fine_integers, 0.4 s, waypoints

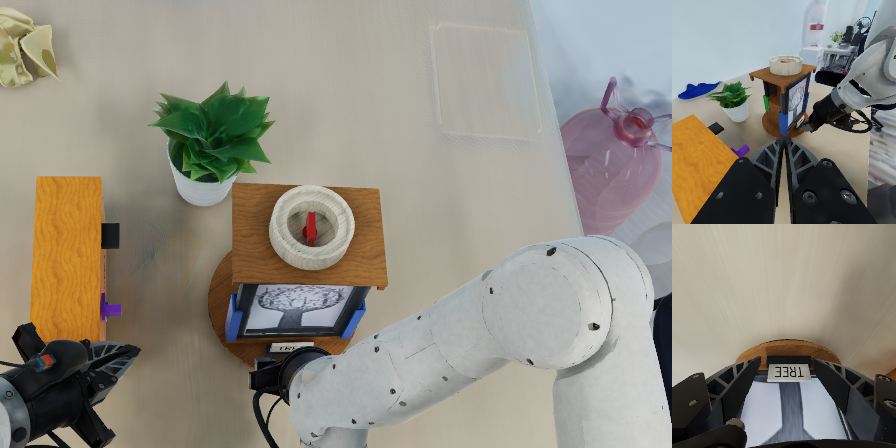R 382 -3 53, 50 0 -87, 1 100 0, 66. L 332 214 231, 50 -71 -50, -82 -57 0, 0. Camera 11 193 1170, 45 -21 -87, -9 -98 19
38217,-345,5293,109,26224,-2,6631,33230,21372,23138,21076,-11030,12218,0

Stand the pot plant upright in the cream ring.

38161,-10863,16978,2187,25685,2241,6727,33228,21364,23140,21083,-11012,12246,0
